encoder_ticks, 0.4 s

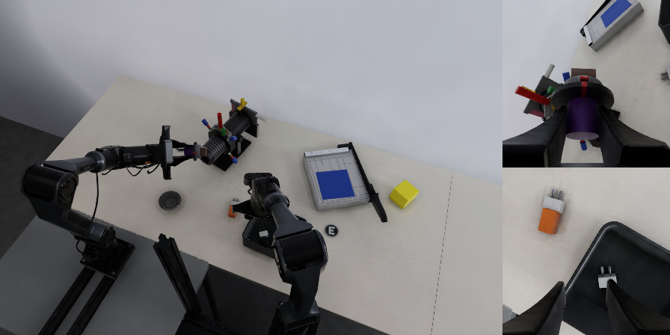R joints 39 93 -56 8 45 5, 250 -92 112, 12 21 -97, 46 -88 -13, 39. L joints 7 79 -30 78 -46 3, 331 166 211, 66 -64 -39, -66 -23 -72, 28. Camera -275 -278 1154, 54 21 -82, 36 -93 0
2495,3104,1411,2136,2555,2103,39,2124,2944,1711,2930,1523,2083,28

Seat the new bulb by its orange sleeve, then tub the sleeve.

2654,3365,1117,1982,2670,2541,40,2126,2948,1710,2926,1523,2087,0
